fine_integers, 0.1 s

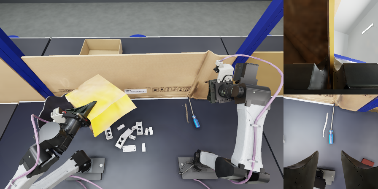R 253 -340 325, 62 7 -78, 15 -99 3, 46. L 185 193 391, 95 -30 -10, 18 26 95, 5. Camera -104 -3 922, 53 0 -85, -1 -100 0
25345,-33968,32546,-29333,-2374,-10273,4640,18500,19312,39079,12197,12138,7165,482

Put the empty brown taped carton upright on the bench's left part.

25344,-33970,32530,-29336,-2388,-10267,4756,19890,20345,39417,14206,12952,8078,0
